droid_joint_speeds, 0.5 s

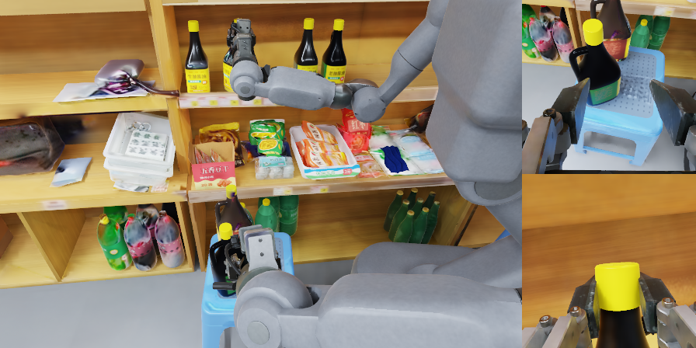R joints -28 83 24 71 -7 -10 80, 595 -497 570, 21 -94 27, -98 -21 1, 32. L joints 25 -24 24 -82 -41 -2 57, 474 249 306, 23 -77 -59, -96 -29 0, 51. Camera 397 704 870, 8 -79 -61, -99 -10 -1

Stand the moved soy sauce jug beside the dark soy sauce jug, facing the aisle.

[0.00, -0.01, 0.00, 0.04, 0.00, -0.04, -0.01, 1.00, 0.00, 0.00, 0.00, 0.00, 0.00, 0.00, 0.00, 0.41]
